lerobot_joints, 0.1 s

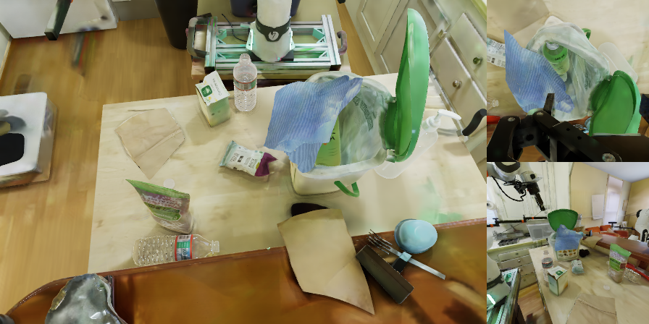R joints 3 -44 12 -130 8 106 13, 375 138 422, 33 7 -94, 2 100 8, 89. Camera 923 -102 779, -46 0 -89, 1 100 -1
{"j1.pos": 2.6, "j2.pos": -44.2, "j3.pos": 12.2, "j4.pos": -130.0, "j5.pos": 8.2, "j6.pos": 106.5, "j7.pos": 13.5, "grip.pos": 100}

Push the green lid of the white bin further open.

{"j1.pos": 0.0, "j2.pos": -36.1, "j3.pos": 9.5, "j4.pos": -122.0, "j5.pos": 5.1, "j6.pos": 100.6, "j7.pos": 10.9, "grip.pos": 100}
